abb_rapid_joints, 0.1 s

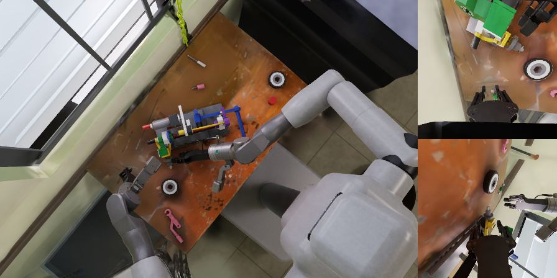R joints 50 20 -97 -86 -48 27 15, 452 126 61, 63 61 -49, 10 56 82, 48. L joints -83 47 111 -73 -22 13 -44, 539 269 67, 27 -21 -94, -96 5 -28, 29. Camera 368 78 1330, 3 -6 -100, -78 -62 1
T_ROB_R: MoveAbsJ [49.7,19.8,-96.7,-86.1,-48.2,27.5,14.9], vmax, fine, tool0;
T_ROB_R: g_MoveTo 47.7;
T_ROB_L: MoveAbsJ [-83.4,47.0,110.9,-72.8,-22.3,13.2,-44.0], vmax, fine, tool0;
T_ROB_L: g_MoveTo 29.0;

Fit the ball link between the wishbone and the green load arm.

T_ROB_R: g_MoveTo 48.3;
T_ROB_L: MoveAbsJ [-83.8,43.4,111.0,-66.7,-24.9,18.9,-49.6], vmax, fine, tool0;
T_ROB_L: g_MoveTo 29.6;
